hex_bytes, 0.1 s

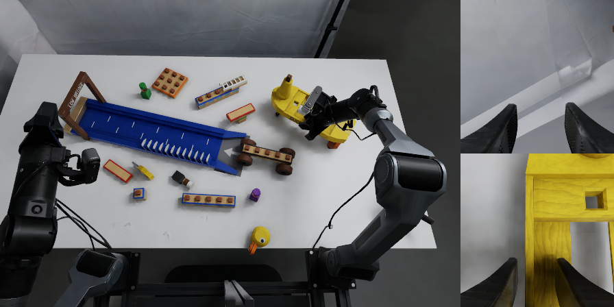R 259 778 435, -40 88 27, 55 0 83, 30. L -322 456 259, -17 13 98, -45 87 -20, 38. Camera 851, 2 92 38, 100 -2 0

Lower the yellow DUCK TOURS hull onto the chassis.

802807800800800800B65800800800800800800A13
